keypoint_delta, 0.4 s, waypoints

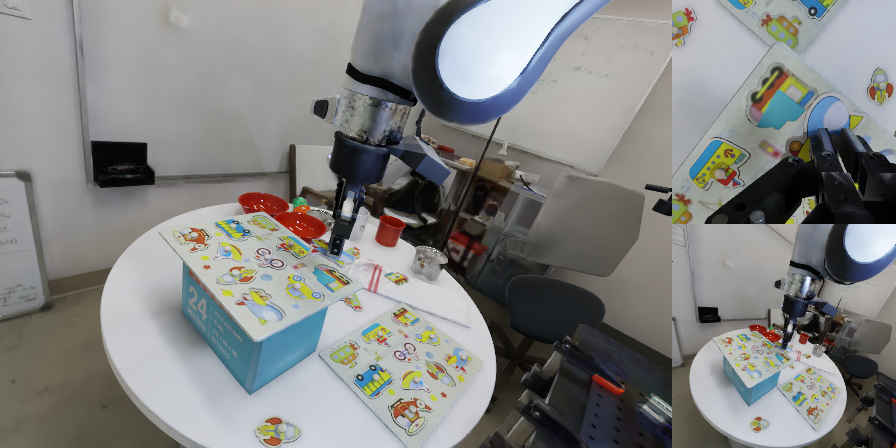R 56 230 421, 1 100 1, -8 2 -100, 12. Camera 485, 10 42 90, 97 -24 0

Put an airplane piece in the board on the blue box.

R441500462498501484498499508
